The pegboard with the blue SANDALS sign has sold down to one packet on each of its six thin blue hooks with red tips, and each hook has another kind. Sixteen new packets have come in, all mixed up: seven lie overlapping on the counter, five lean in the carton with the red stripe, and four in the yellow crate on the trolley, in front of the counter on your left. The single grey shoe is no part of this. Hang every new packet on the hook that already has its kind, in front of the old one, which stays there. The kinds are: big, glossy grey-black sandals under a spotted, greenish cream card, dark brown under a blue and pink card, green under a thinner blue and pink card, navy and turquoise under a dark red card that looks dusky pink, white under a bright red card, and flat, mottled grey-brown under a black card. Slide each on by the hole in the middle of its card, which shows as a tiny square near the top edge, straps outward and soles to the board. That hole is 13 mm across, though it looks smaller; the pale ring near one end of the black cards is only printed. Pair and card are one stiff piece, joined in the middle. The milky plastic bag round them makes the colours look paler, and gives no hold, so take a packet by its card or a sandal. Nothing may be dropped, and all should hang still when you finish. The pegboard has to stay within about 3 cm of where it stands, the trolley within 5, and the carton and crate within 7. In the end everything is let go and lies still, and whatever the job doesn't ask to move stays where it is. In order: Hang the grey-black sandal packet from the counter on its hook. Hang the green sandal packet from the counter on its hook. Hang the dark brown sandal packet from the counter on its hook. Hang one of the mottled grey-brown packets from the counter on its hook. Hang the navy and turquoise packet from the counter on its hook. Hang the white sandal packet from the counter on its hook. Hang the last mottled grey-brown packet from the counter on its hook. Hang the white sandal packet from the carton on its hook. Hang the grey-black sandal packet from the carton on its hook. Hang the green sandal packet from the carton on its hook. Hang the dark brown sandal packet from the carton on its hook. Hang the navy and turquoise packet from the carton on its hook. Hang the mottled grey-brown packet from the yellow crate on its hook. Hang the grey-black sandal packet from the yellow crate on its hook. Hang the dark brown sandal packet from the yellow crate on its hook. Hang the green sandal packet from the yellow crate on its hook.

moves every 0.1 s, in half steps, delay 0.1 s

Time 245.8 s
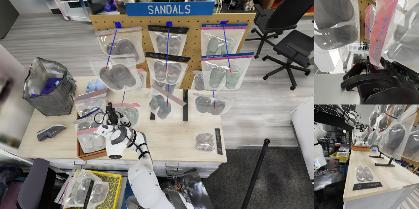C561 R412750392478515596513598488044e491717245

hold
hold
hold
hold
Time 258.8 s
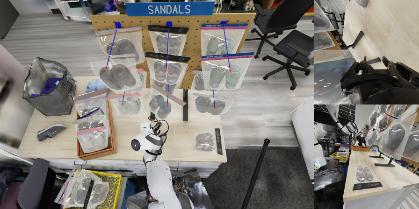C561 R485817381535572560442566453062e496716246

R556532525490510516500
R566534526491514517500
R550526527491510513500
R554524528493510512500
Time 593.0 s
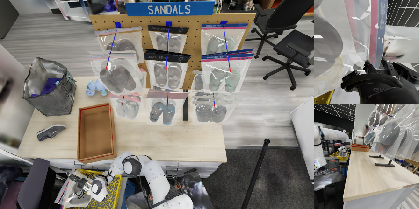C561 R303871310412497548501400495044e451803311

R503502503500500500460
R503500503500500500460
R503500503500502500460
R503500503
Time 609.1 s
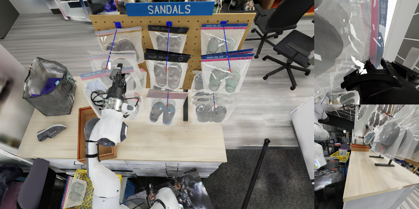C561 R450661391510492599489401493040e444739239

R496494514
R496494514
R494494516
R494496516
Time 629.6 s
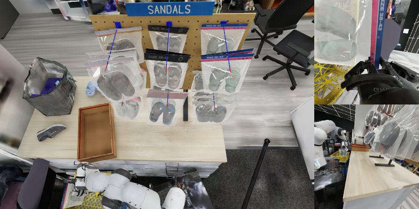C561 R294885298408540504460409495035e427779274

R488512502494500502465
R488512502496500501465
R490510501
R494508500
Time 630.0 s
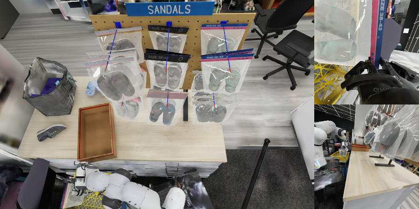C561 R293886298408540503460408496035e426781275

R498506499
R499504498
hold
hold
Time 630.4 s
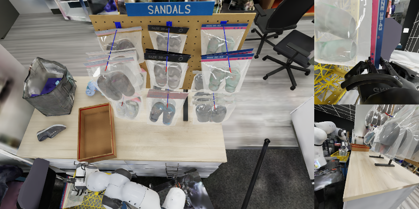C561 R292887298408540503460408497035e426782275

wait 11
R504494499
R506488498
R508464498
R511442497
R516404497
R518368497
R525338501
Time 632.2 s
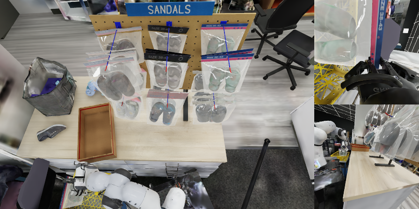C561 R292883297408540503460408496035e427779275

R535322504
R537360506
R553368511
R569374515
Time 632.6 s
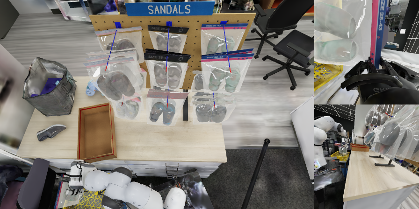C561 R293864298408540504460409494035e432765274

R590370523
R610362532494500502490
R593388524
R605388523e594384478
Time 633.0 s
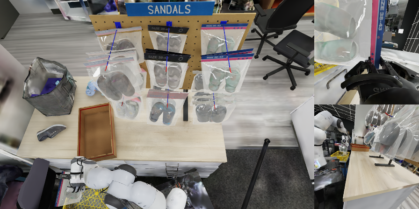C561 R302850302409540503459409494035e440753275

R613386520e602384470
R625378519495500506490
R601396516496500507490
R608390520496502507490
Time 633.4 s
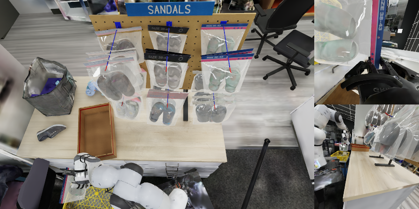C561 R315839306409542503458409494035e450740274

R617388521496502507490
R628380524496502507490
R603398515496502507490
R609394515497502509490
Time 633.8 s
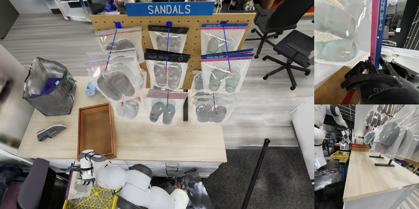C561 R329828311409541504459409494035e462730270

R614392512497502509490
R629388518497504509490
R604406513498504509490
R611400515498504509490
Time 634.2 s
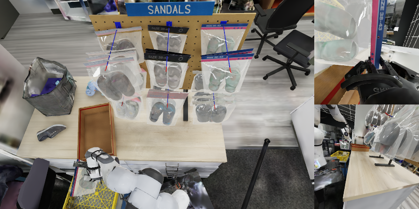C561 R343818315409540506459409494035e474723263

R616398517498504509490
R631390525497506509490
R604408519497506511490
R610404517497508511490
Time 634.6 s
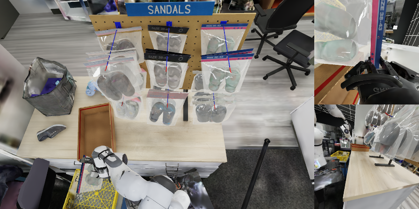C561 R357808320409540508459409494035e486718255

R616404517499508511490
R616406519499508511490
R613406520500508513490
R607410516498508513490
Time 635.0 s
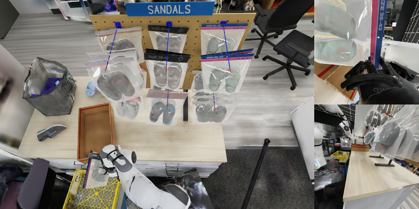C561 R371799325409539512460408495035e497716246

R579428506497504511490
R577432506497506511490
R578432508499506511490
R586428514499508511490
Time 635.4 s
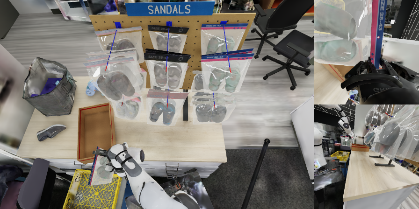C561 R383791328408537516462408495035e506717238

R570434510499506511490
R574432511500508513490
R578430510500508513490
R586428514499508511490
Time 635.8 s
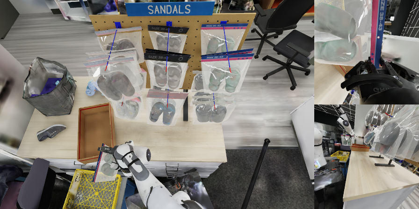C561 R393786332409535520463407496035e512718232

R572436510499506511490
R574434509499508511490
R578434508500508513490
R585430512500510513490
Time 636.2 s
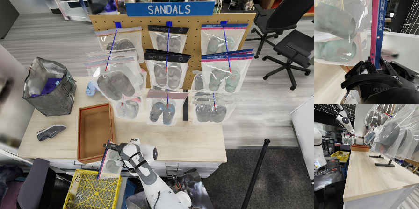C561 R403780336409534525464407496035e517720226

R571438508499508511490
R573436507501510510490
R577434506501510510490
R585430512501512510490
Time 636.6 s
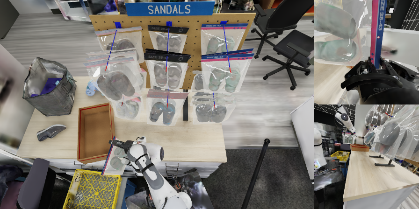C561 R413774339410532530465406497035e521723221

R571440508501510510490
R573438507502510512490
R577438506501510510490
R586434510501512510490
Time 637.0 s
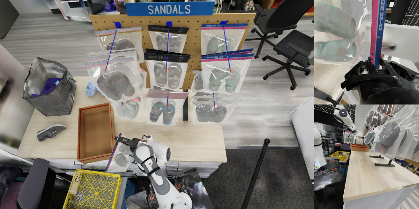C561 R423768343412531536466406497035e524726215

R570442504501510510490
R572440503501510510490
R574440503501510510490
R586436508501512510490
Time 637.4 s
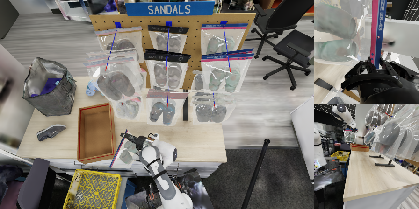C561 R433762346414529542467406498035e525729210

R570442502501510510490
R572440503501512510490
R574438503501514510490
R583434506500516508490
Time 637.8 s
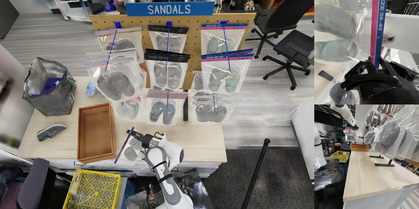C561 R443757349417527548468405499035e525731205

R570440502500512508490
R572436503502512508490
R575432505503512510490
R584428508503516510490
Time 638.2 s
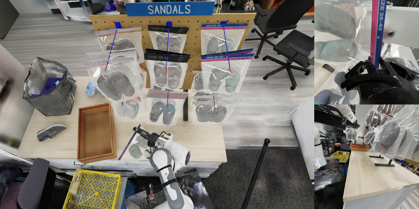C561 R453752351421526555469405501035e523734200

R568436505500512508490
R572436503500512508490
R574434503500514508490
R585430506502518508490
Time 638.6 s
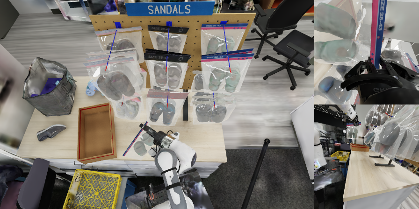C561 R463746353425525561470405502035e521736197

R570438502502514508490
R571438500502514508490
R575436500500514508490
R586432501500518508490
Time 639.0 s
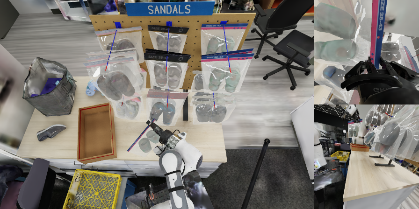C561 R474740355430523568471404503035e518737195

R571438500500514508490
R570438498500514508490
R575438498500516508490
R585434499500518508490
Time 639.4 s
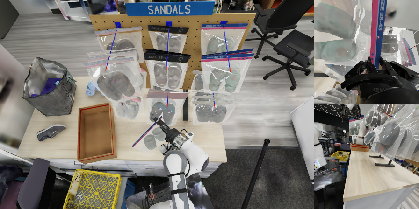C561 R484734357436522574473404505035e515737193

R570442498502514506490e487504491
R572440497502514506490e488502495
R575438498500516506490
R587434499500520508490
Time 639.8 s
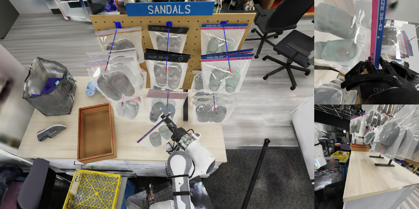C561 R496728358443521580474404507035e512737193

R573442499500516506490
R576442502500518506490
R579442506500518506490
R590438508500522506490
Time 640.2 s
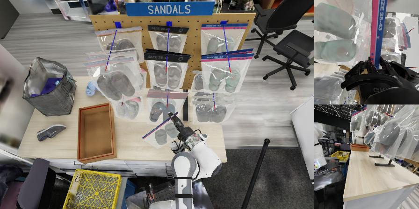C561 R505722358450520584475403509035e510737193

R575446507500518506490
R578444508500518506490
R581442507500520506490
R592436508500522506490
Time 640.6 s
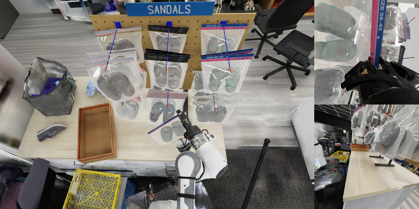C561 R515717359457520588477403511035e507735194

R577444506500518506490
R579444507500518506490
R584442508500520506490
R594438507500522506490
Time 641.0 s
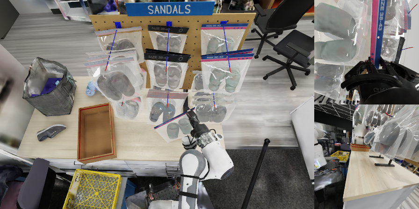C561 R526712360465520591479403513035e505733197

R579444506500518506490
R581442505500518506490
R583442506500520506490
R594436507500522506490
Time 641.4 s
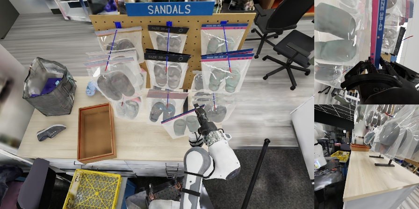C561 R537706361473520594481403515035e503730200

R576444504500518506490
R579442506500518506490
R583442506500518506490
R593436505500520506490
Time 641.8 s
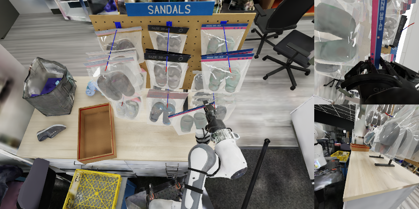C561 R547701362481520596484403517035e502727204

R578444504502516506490
R579444506502518506490
R583442504500518506490
R593436503500520506490
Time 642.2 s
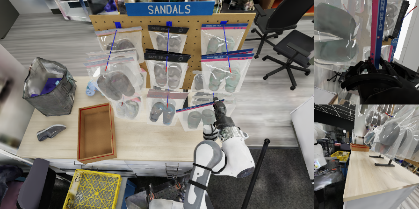C561 R558696363488520597486403518035e502725209

R578444502502518506490
R578442504502518506490
R582442502502518508490
R592434502502520508490
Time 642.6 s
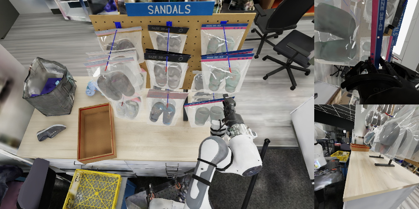C561 R569690364496520598489403519035e503722215

R575444500502516506490
R576436504502518506490
R580426509502518508490
R570422512502516508490
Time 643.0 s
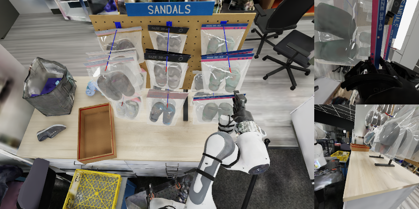C561 R579685365504520598492402520035e504720221

R560420518502514506490
R539434518501508504490
R523446514
R514460506
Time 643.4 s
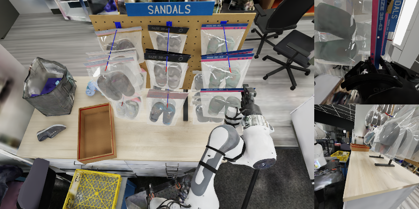C561 R586677368510519598494402519035e506718228

R510470497
R508476491
R507480488
R504482486
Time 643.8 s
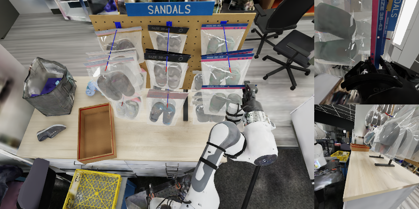C561 R587675369511519598494402520035e506718231

R504482486
R503484489
R502488493
R502496499
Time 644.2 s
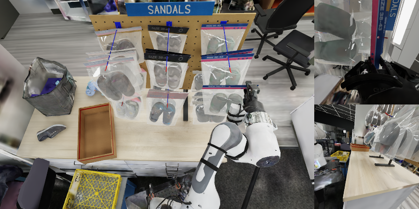C561 R588673368510519598495402519035e507718231

hold
R501502504
hold
hold
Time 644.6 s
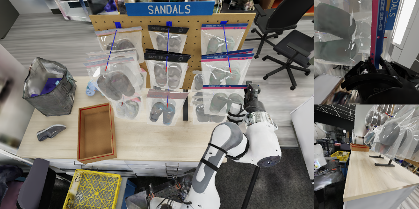C561 R588673368510519598496402519035e507718232

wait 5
R499496502
R499490504
R498478513
R498466521
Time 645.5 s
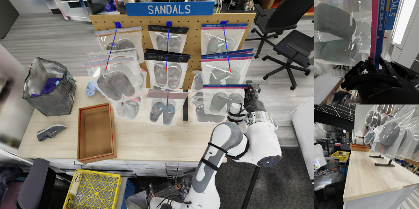C561 R588672368511519598495402519035e507717232

R499460532
R501454539
R504460543
R506468542
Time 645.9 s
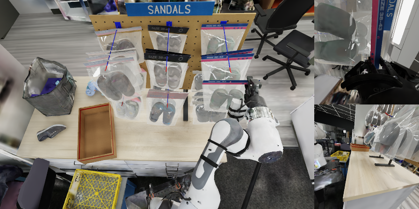C561 R587666371510518598496402519035e508717236

R507478536
R506486527
R503492518
R502494512
